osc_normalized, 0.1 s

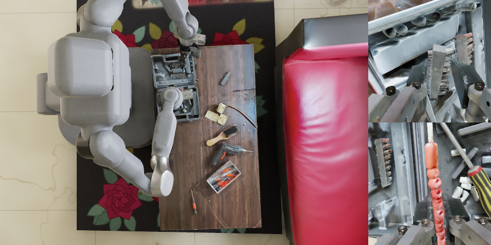R 224 1 70, -2 16 -99, 17 -97 -16, 12. L 266 139 33, -9 -45 -89, -17 -87 46, 25. Camera 327 -140 1992, -3 0 -100, 100 -1 -3

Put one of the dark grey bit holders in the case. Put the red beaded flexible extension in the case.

[0.000, 0.000, -0.044, 0.000, 0.000, 0.000, 1.00, -0.006, 0.006, 0.043, 0.000, 0.000, 0.000, 1.00]
